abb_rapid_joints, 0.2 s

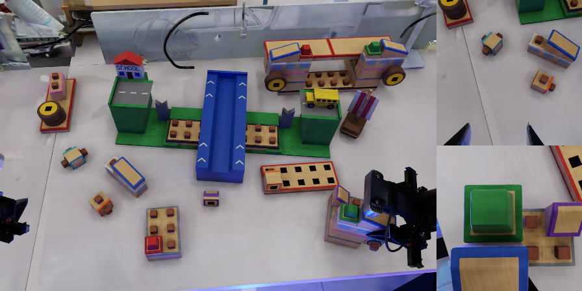R joints -18 82 54 -62 -32 -92, 247 -289 90, 13 50 -86, 96 -27 -1, 31. L joints 19 49 46 -46 24 25, 258 315 176, 67 -19 -71, -26 -96 1, 42. Camera -2 0 710, 56 -2 -83, -2 -100 1
T_ROB_R: MoveAbsJ [-18.1,81.7,54.3,-62.0,-31.9,-92.5], vmax, fine, tool0;
T_ROB_R: g_MoveTo 31.1;
T_ROB_L: MoveAbsJ [18.7,49.4,46.3,-45.5,23.6,25.5], vmax, fine, tool0;
T_ROB_L: g_MoveTo 42.4;

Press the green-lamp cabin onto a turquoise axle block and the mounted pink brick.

T_ROB_R: MoveAbsJ [-18.1,81.6,54.2,-61.9,-32.0,-92.5], vmax, fine, tool0;
T_ROB_R: g_MoveTo 54.7;
T_ROB_L: g_MoveTo 43.6;
